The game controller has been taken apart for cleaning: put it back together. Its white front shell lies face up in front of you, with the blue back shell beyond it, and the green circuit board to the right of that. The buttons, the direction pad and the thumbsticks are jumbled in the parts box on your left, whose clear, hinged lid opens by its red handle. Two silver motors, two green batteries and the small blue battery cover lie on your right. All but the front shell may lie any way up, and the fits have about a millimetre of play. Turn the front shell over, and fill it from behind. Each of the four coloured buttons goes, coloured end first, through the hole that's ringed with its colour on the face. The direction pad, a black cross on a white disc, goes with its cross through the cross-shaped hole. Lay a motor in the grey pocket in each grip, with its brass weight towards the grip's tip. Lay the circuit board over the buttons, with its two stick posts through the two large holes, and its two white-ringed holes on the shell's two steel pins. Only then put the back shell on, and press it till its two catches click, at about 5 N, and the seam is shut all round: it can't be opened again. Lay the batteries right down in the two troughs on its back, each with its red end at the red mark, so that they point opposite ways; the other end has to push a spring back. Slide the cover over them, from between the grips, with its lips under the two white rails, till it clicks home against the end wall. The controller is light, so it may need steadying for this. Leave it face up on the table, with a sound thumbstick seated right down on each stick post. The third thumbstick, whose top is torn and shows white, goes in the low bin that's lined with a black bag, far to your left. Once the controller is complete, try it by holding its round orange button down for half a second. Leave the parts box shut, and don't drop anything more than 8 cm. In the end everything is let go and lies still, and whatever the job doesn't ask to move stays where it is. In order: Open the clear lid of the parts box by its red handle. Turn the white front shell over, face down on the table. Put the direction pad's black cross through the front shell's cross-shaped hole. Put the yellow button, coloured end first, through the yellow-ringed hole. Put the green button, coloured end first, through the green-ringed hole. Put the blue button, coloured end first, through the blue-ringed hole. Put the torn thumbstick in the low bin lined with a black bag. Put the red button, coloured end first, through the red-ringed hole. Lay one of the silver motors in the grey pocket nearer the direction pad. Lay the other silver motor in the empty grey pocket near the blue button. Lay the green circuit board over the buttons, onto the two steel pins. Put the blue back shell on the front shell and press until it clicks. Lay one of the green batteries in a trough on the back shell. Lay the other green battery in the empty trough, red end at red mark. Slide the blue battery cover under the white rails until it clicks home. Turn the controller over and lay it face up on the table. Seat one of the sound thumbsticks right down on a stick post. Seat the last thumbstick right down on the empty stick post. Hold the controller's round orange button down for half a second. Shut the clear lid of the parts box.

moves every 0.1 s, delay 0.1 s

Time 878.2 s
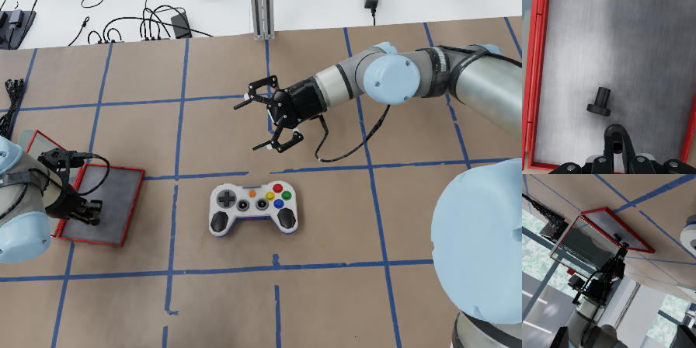C565 R475658346408525470539550423088 L385697314501600499600499501011

L499488501
L499493501
L499496501
L499498501
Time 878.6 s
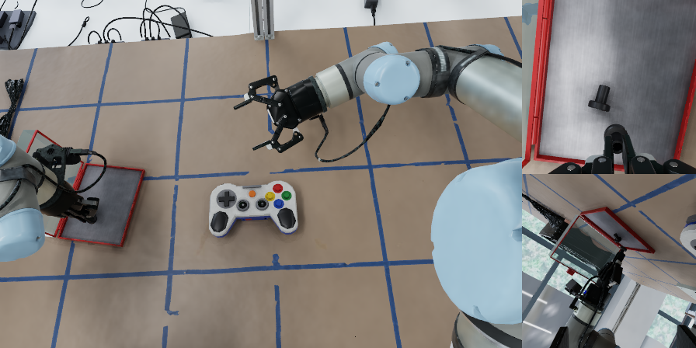C565 R475658346408525470539550423088 L385694314501600499600499501011

hold
hold
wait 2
L502502503501500500490
L506503509504502499490
